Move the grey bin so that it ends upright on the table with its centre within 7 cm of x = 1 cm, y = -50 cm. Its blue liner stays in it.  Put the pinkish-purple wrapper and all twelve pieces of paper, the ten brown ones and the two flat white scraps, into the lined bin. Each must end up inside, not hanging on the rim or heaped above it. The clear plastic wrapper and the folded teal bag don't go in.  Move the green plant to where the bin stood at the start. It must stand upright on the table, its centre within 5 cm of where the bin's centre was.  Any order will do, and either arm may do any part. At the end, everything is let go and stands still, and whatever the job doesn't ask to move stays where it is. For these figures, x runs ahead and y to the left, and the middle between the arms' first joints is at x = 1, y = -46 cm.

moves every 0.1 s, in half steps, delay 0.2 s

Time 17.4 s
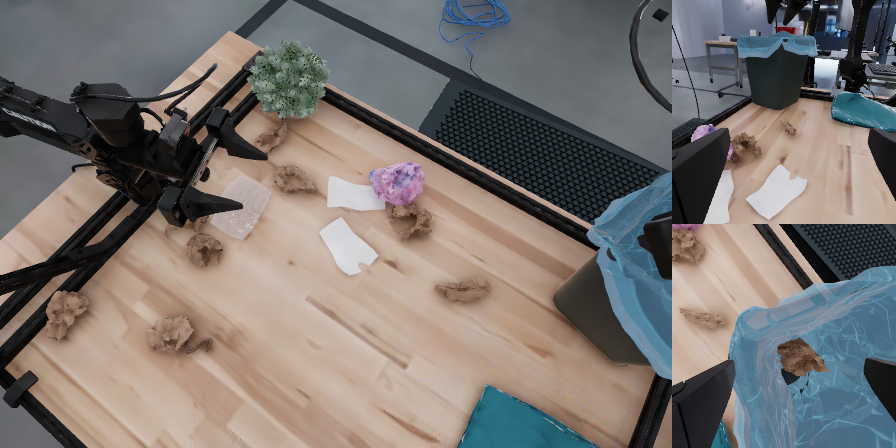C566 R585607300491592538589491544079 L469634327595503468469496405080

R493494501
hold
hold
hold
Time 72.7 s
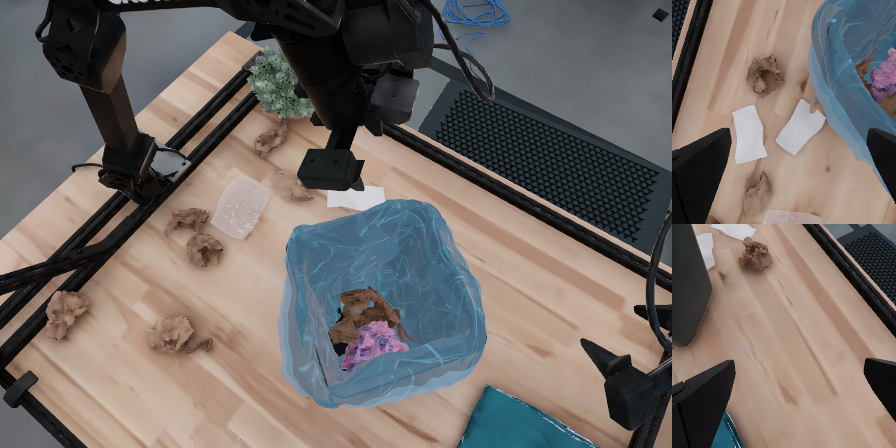C566 R579632278468573560588500547079 L507616324532594489471499404079

L501558550503488517500
L501538530502492510500
L499542524503494513500
L497558523503494520500
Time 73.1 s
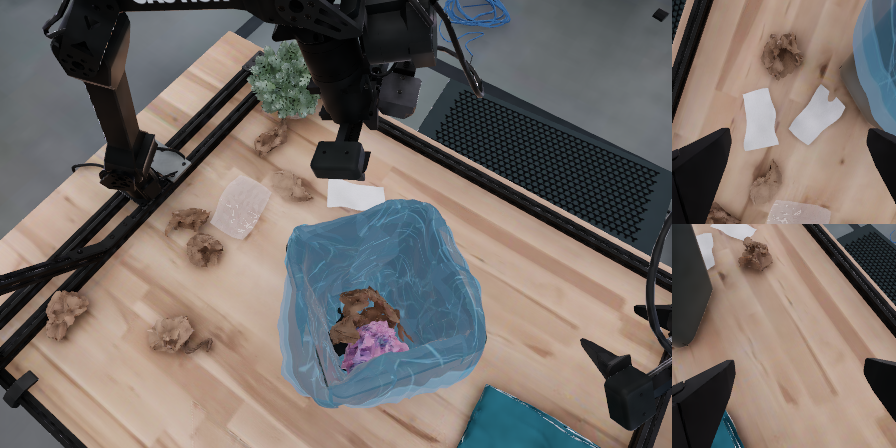C566 R579632278468573560588500547079 L507624332524597492477498403079

L498570530505494525500
L499546520503496517500
L500546518503496513500
L502558523504496513500
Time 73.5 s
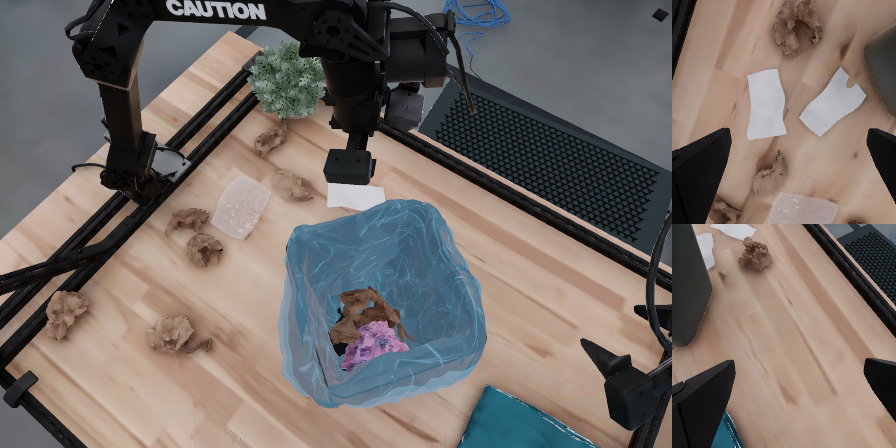C566 R579632278468573560588500547079 L507636337511599495481497402079

L501568525505494516500
L501546516504496511500
L502536514504496506500
L503534515
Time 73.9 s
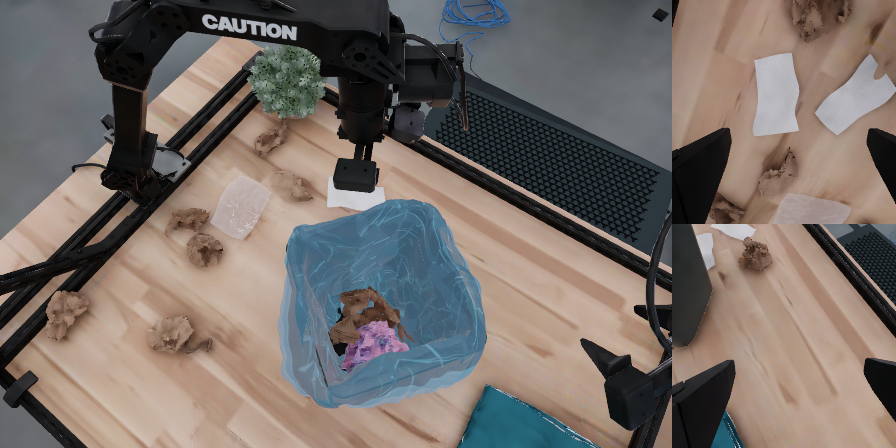C566 R579632278468573560588500547079 L507646341503600497484498401079

L502534514501498503500
L503526513501498503500
L502520510
L502518505
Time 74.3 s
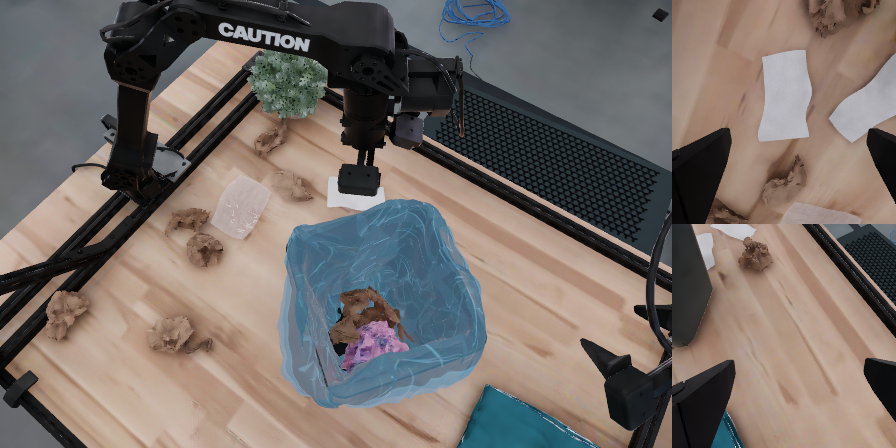C566 R579632278468573560588500547079 L507653344501600499486499401079

L502514505502498501500
L500510504
L498510504
L500510504
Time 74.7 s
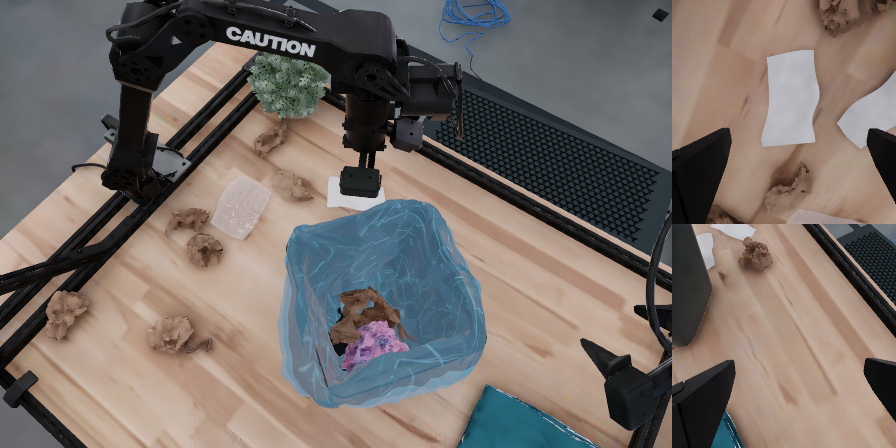C566 R579632278468573560588500547079 L507656345500600500487500401079

L500512504
L500510504
L501506503
hold
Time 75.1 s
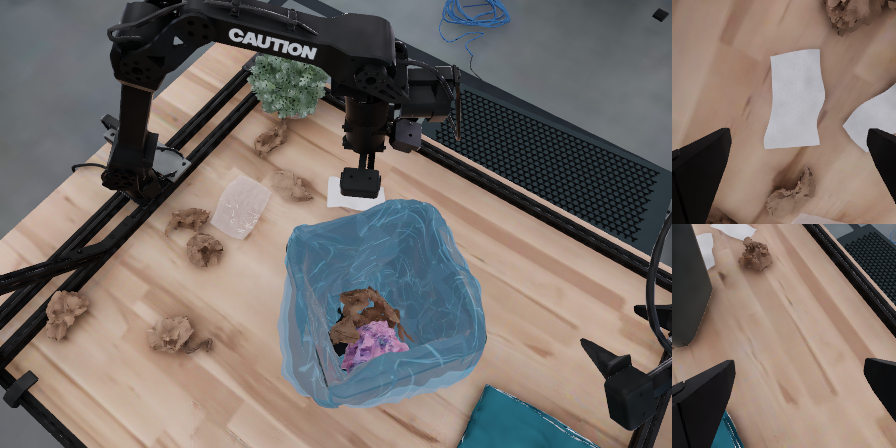C566 R579632278468573560588500547079 L507657346500600500487500401079

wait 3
L496530495501502503500
L490558493501504503500
L488568492500506500500
L494544495
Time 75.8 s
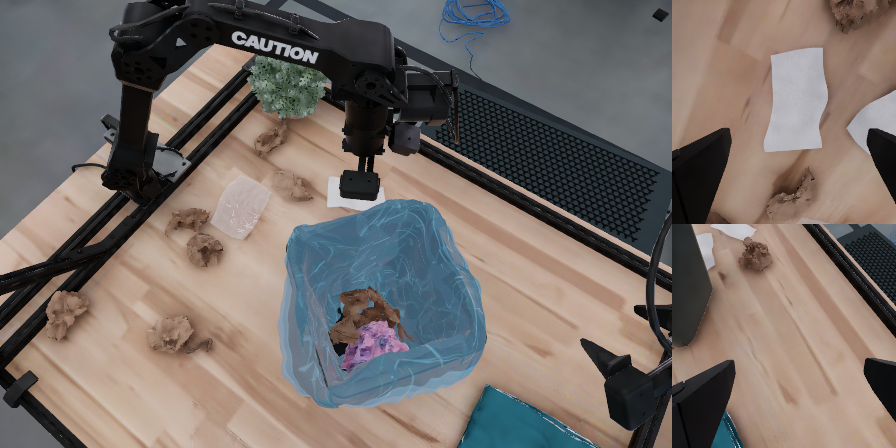C566 R579632278468573560588500547079 L507661345499600500487500401079

L499534497
L501532498
L500534500
L500526500
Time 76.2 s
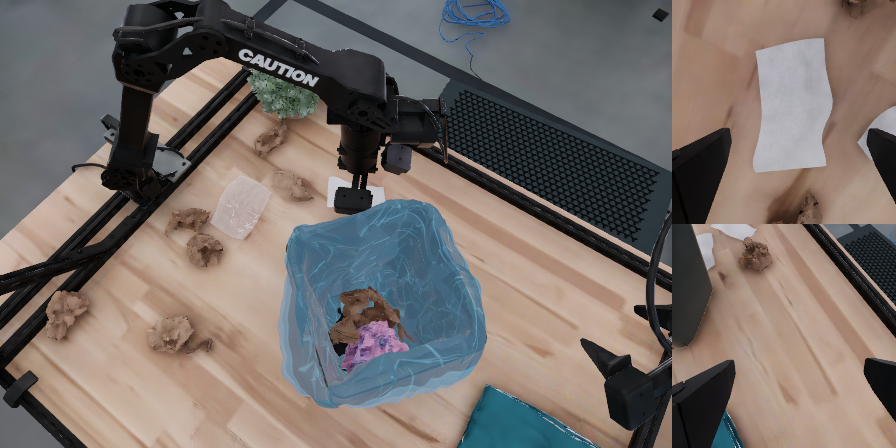C566 R579632278468573560588500547079 L505672345500600500484500401079

L500520500
L500518500
L500514500
L503510499
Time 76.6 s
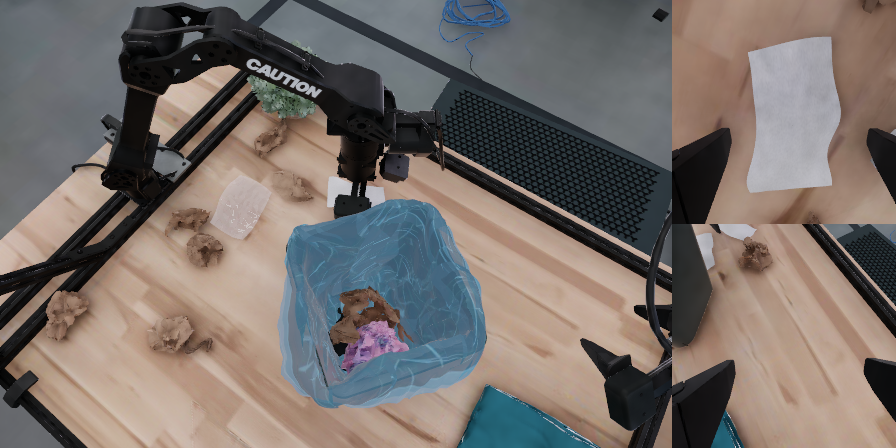C566 R579632278468573560588500547079 L505676345500600500484500401079

L503510499
L500510500
L500510500
L500508500
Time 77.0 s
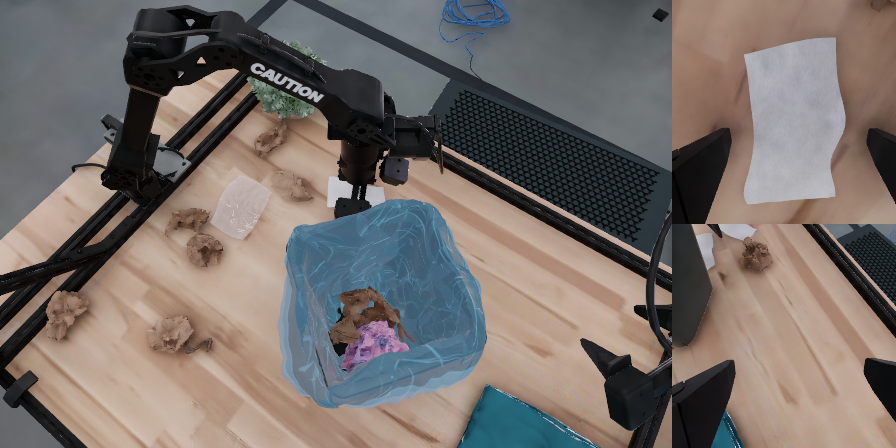C566 R579632278468573560588500547079 L505679345500600500484500401079

hold
hold
hold
hold
